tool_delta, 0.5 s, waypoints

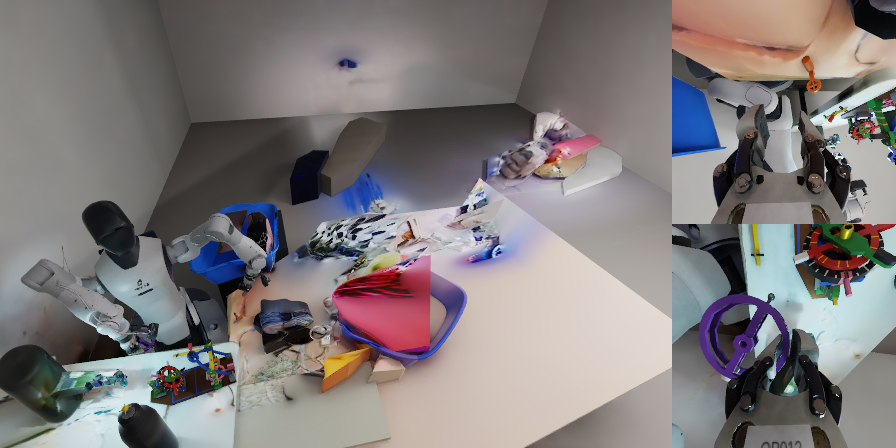R -879 1375 822, 10 99 4, 26 1 -97, 10. L -534 1516 1274, -42 88 -23, 36 -8 -93, 41. Camera 1658, 0 62 78, 100 0 0

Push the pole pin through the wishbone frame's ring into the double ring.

R500500500500500500490 L520527576476491446501
